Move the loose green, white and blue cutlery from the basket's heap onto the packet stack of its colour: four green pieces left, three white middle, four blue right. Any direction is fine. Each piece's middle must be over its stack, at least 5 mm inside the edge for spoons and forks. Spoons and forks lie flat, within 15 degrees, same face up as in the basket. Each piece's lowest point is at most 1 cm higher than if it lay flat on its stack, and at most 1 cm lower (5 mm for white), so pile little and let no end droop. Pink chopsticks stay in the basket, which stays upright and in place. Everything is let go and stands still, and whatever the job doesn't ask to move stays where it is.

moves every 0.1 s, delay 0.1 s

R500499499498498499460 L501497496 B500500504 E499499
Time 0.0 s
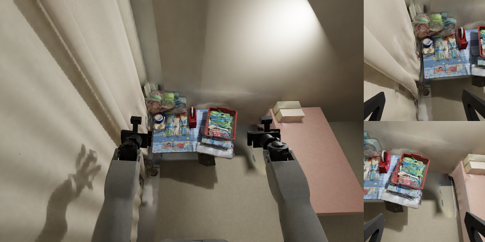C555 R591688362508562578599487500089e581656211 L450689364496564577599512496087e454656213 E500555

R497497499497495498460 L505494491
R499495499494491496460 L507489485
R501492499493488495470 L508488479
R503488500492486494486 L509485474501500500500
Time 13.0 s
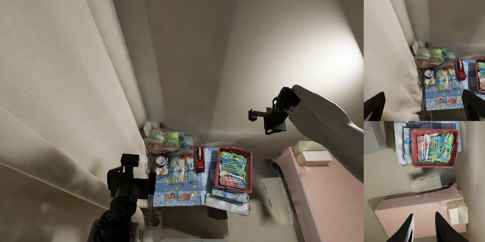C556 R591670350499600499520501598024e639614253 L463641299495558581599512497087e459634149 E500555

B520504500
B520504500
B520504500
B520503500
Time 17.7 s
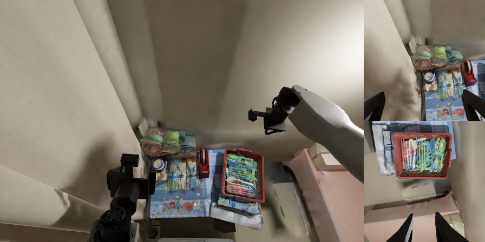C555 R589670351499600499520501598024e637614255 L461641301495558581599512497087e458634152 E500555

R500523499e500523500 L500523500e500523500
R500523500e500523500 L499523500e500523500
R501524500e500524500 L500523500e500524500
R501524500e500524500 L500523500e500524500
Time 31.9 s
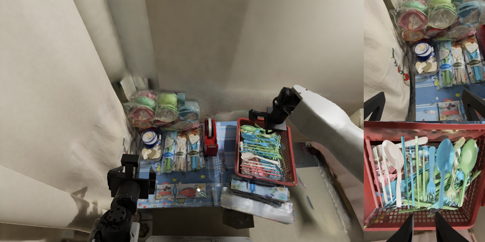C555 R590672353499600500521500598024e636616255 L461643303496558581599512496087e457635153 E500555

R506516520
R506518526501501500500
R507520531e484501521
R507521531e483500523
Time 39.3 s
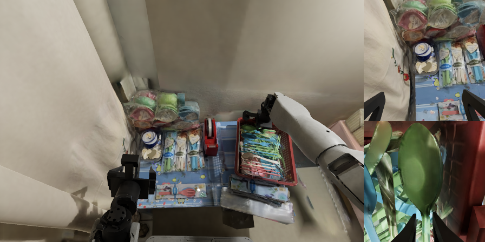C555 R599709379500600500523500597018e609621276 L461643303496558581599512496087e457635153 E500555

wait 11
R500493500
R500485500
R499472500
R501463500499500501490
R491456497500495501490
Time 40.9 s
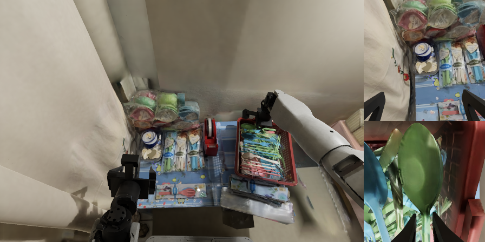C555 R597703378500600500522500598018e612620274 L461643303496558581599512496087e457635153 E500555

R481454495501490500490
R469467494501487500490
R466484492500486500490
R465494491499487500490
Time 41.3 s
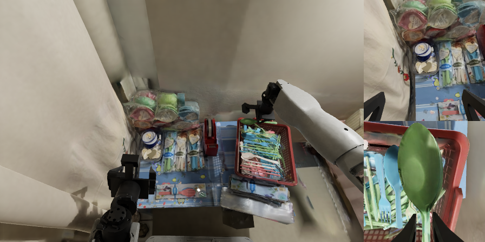C555 R591687376500600501510499599018e619617273 L461643303496558581599512496087e457635153 E500555

R464498490499486500490
R462499491500485501490
R465499492500487501490
R465499491500487501490
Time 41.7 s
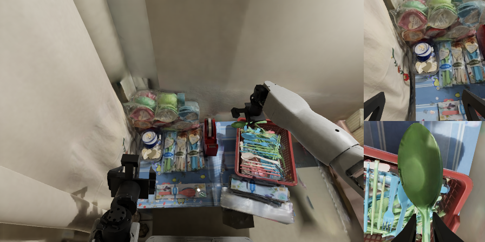C555 R577687373500600500491500600018e617618273 L461643303496558581599512496087e457635153 E500555

R464500491499486500490
R465499491499486500490e494499507
R463499492500486501490e493499508
R463494495501486501490
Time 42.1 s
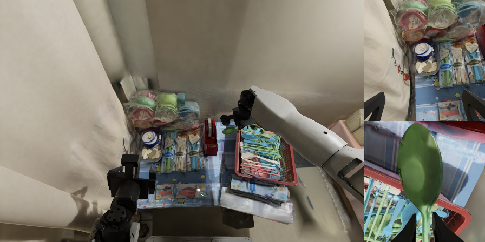C555 R565689368501600498472502596018e614619274 L461643303496558581599512496087e457635153 E500555

R467494497501488501490
R464496494500487500490
R461498491500485500490
R464499491500486500490
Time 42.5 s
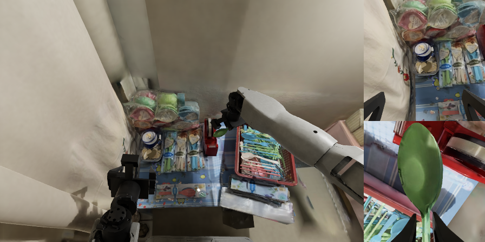C555 R552688366500600500456500590018e611618277 L461643303496558581599512496087e457635153 E500555

R464498492500486501490
R464497493500486500490e488497511 L500502500
R466497494500487500490e488496512
R464495494500487501490
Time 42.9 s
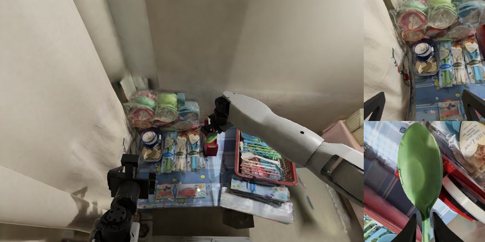C555 R539689362501600499439502579018e606619279 L461643303496558581599512496087e457635153 E500555

R462494494500486501490
R465496494500486500490
R463498492500486500490
R462498492500486501490
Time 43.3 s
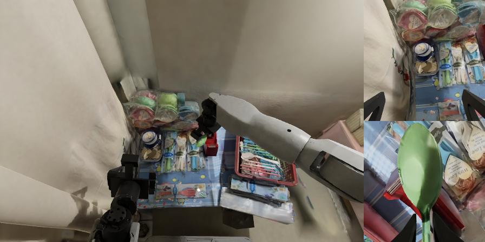C555 R525688359500600499426501567018e600618283 L461643303496558581599512496087e457635153 E500555

R466498493500487501490
R466498493500487500490e482496511
R465498493501486499490e480495512
R466496496501487500490
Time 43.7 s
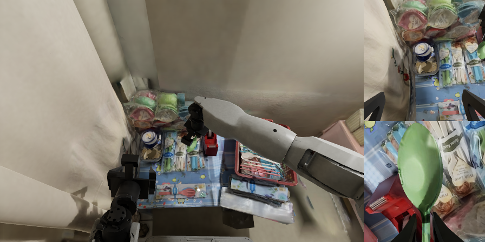C555 R513688355501600499414501551018e593618286 L461643303496558581599512496087e457635153 E500555

R463495495500487501490
R463497493500486500490
R466499493501487500490
R464501492500487500490
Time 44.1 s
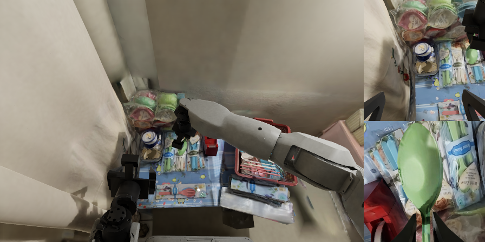C555 R499687353500600499406501535018e585617289 L461643303496558581599512496087e457635153 E500555

R464503492500486500490
R466502494500487500490
R468510493500488501490
R471519495501489500490
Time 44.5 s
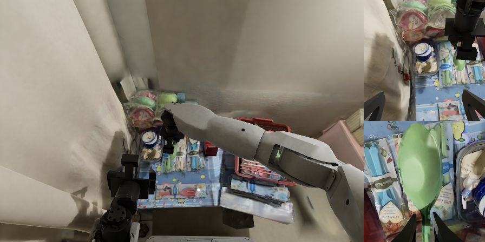C555 R486689350500600499401500517018e575616291 L461643303496558581599512496087e457635153 E500555

R475526494500490499490
R481528495500493499490
R487527497500496500490
R494526497
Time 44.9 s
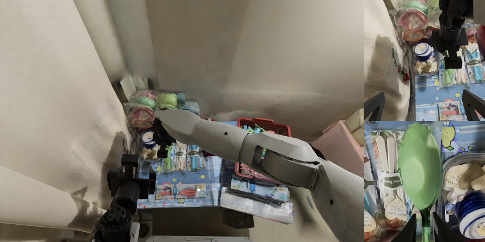C555 R477698349500600500400500505018e566617291 L461643303496558581599512496087e457635153 E500555

R497518497
R500515499
R500514500
R500513501
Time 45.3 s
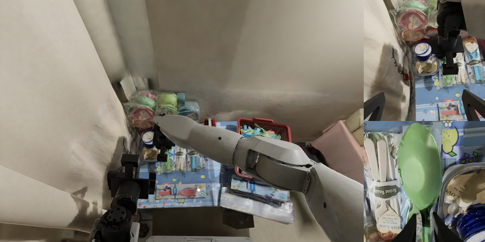C555 R477705349500600500400500505018e562618289 L461643303496558581599512496087e457635153 E500555

R497510498
R497507498
R498507499
R500507500
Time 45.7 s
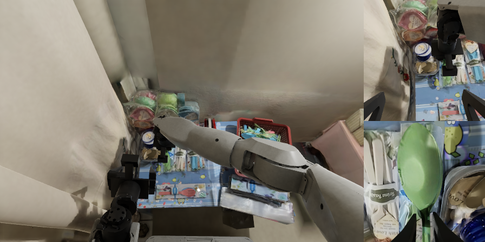C555 R477709349500600500400500505018e560619288 L461643303496558581599512496087e457635153 E500555

R500507499
R499507498
R499507498
R498505498
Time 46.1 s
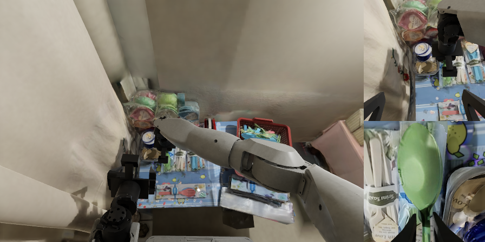C555 R477711349500600500400500505018e559619288 L461643303496558581599512496087e457635153 E500555

R499502499
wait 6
R499502500
R499502500
hold
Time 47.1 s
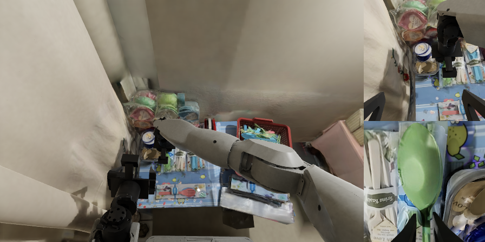C555 R477711349500600500400500505018e559620288 L461643303496558581599512496087e457635153 E500555

hold
R501502500
R501502500
R501502500
R500502500
R500502500
hold
R501502500
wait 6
R500506499500499500490
R500509498
R501510498500498500490 L500502500
R499509497
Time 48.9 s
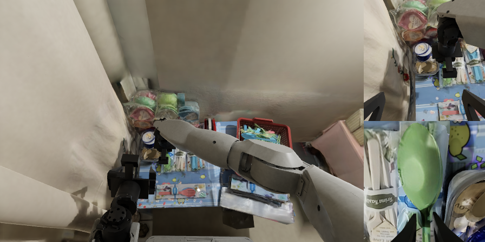C555 R477713349500600500400500504018e558620288 L461643303496558581599512496087e457635153 E500555

R498508498
R498509499
R499508499
R499505499500499500514
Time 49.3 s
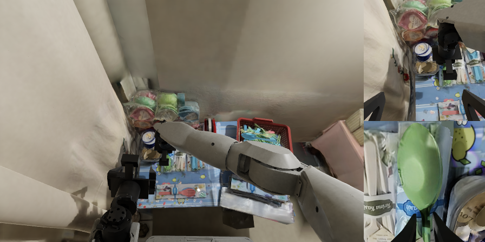C555 R477716348500600500400500503018e557620287 L461643303496558581599512496087e457635153 E500555

R499503499500499501510
R499502500500500501509
hold
hold
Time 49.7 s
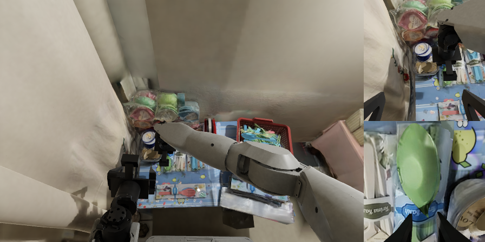C555 R477716348500600500400500502027e557621287 L461643303496558581599512496087e457635153 E500555

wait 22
R500493500
R500485500500500499500
R500471501
R501463503
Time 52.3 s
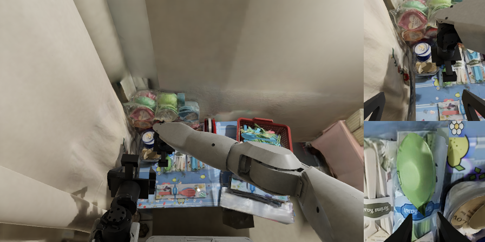C555 R476713346500600499400500501027e559620287 L461643303496558581599512496087e457635153 E500555

R507452506501502500500
R514446509501505500500
R529454509501511500500
R543465511501516500500
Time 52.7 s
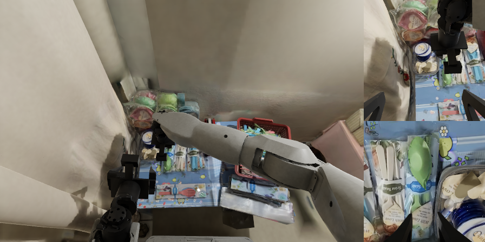C555 R478694347500600499400500506027e568618290 L461643303496558581599512496087e457635153 E500555

R550484510500517499500
R548497508500516499500
R538504503499513498500
R534504500499513499500
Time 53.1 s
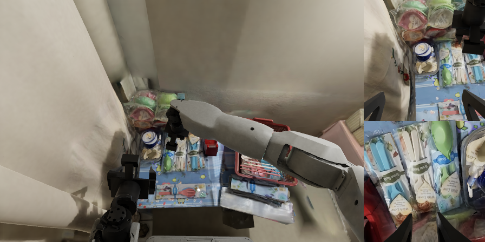C555 R495686352500600501404500529027e583616290 L461643303496558581599512496087e457635153 E500555

R536502503500515500500
R531501504500513500500
R537503505500513499500
R539504505499514499500e528497495
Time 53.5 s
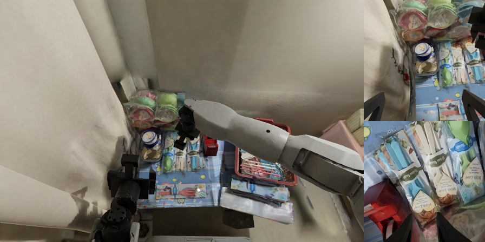C555 R506685353500600501411499545027e592617287 L461643303496558581599512496087e457635153 E500555

R536504503499513500500e526497495
R537502506500513499500
R537501506500515500500
R533500505500513500500
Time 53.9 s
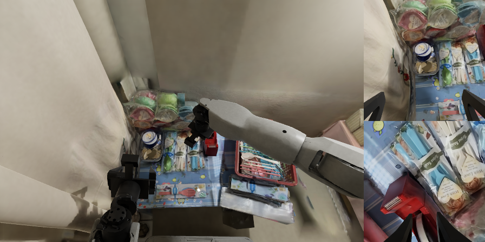C555 R520686354500600500421501562027e601616284 L461643303496558581599512496087e457635153 E500555

R535503504500513499500
R537504503500514499500
R532504502499513500500
R535503504500513500500
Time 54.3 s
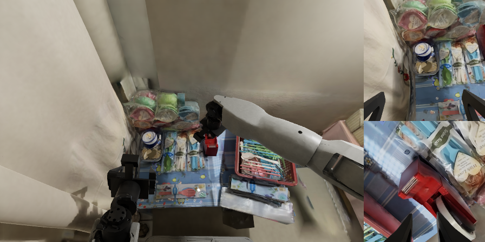C555 R533686356501600500434501575027e609616281 L461643303496558581599512496087e457635153 E500555

R537502505500515500500e522495492
R534502503500513500500e520495493
R537501505500513499500
R537501506500514499500
